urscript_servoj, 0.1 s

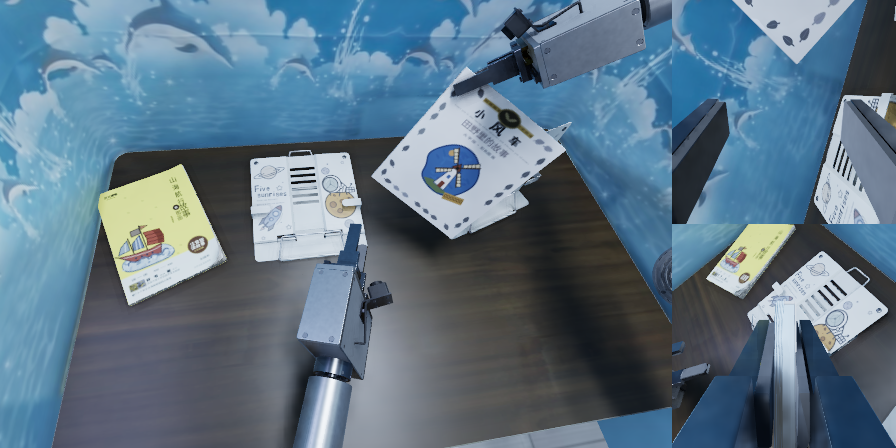R joints 152 -100 -68 -68 31 117 -38, 573 -108 297, 14 78 -62, 81 -45 -38, 5. L joints -54 -112 135 -108 105 11 8, 429 41 162, 94 -34 -5, -15 -26 -95, 44. Camera 228 129 581, 48 -13 -87, -14 -99 7
servoj([2.6544, -1.7383, -1.1827, -1.1840, 0.5431, 2.0378, -0.6614]) # right
rq_move(238) # right
servoj([-0.9388, -1.9603, 2.3522, -1.8775, 1.8284, 0.1994, 0.1323]) # left
rq_move(116) # left

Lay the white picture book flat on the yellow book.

servoj([2.6486, -1.7565, -1.0956, -1.0359, 0.4990, 1.8883, -0.5387]) # right
rq_move(255) # right
servoj([-1.0058, -1.7467, 2.4587, -1.9301, 2.0531, 0.3662, -0.3838]) # left
rq_move(115) # left
